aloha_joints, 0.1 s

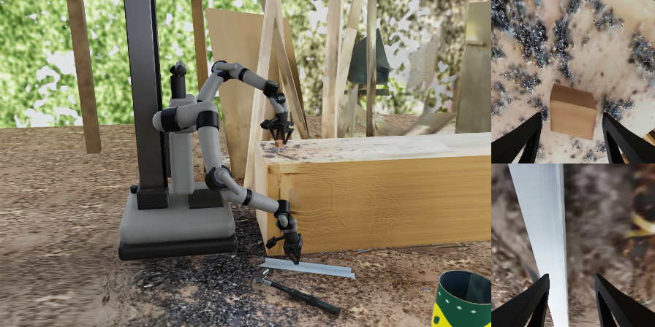R joints -10 36 -20 -74 -108 -43 -31, 437 -312 33, 24 -8 -97, 34 94 1, 41. L joints 36 159 80 -110 45 -11 -73, 435 45 438, -1 0 -100, -51 86 0, 55. Camera 10 -1809 1018, 13 93 -34, 99 -14 0
[0.634, 2.776, 1.391, -1.919, 0.780, -0.194, -1.274, 0.61, -0.169, 0.620, -0.355, -1.296, -1.886, -0.754, -0.542, 0.45]

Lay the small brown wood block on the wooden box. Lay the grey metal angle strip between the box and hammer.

[0.632, 2.777, 1.391, -1.915, 0.783, -0.196, -1.277, 0.62, -0.172, 0.621, -0.357, -1.299, -1.880, -0.763, -0.557, 0.47]
